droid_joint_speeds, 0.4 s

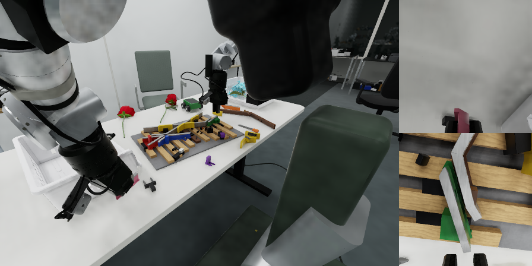R joints -74 -56 95 -94 -63 49 -110, 301 -209 79, 0 3 -100, 100 1 0, 17. L joints 18 66 -13 -99 78 38 -14, 117 404 77, 9 -25 -97, 95 32 0, 9. Camera -295 509 447, 62 -62 -48, -70 -71 0

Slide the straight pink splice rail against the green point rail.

[0.03, -0.01, -0.08, -0.08, 0.02, 0.07, 0.38, 0.82, 0.03, 0.05, 0.01, -0.20, -0.17, 0.03, -0.24, 1.00]
